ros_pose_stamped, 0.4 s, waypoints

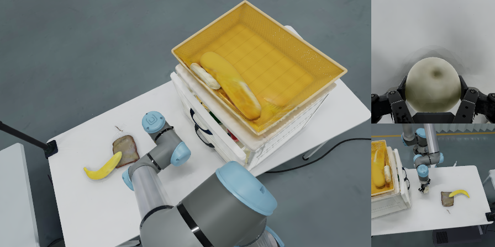R 467 242 31, 0 0 -100, 98 -19 0, 72. Camera 151 -1 1053, 39 16 -91, 7 -99 -15
pose: {position: {x: 0.4674, y: 0.2421, z: 0.0314}, orientation: {x: 0.772, y: 0.635, z: 0.002, w: 0.001}}
gripper: {position: 0.0721}

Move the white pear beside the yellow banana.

pose: {position: {x: 0.4355, y: 0.2700, z: 0.0614}, orientation: {x: 0.773, y: 0.635, z: -0.001, w: 0.001}}
gripper: {position: 0.0322}
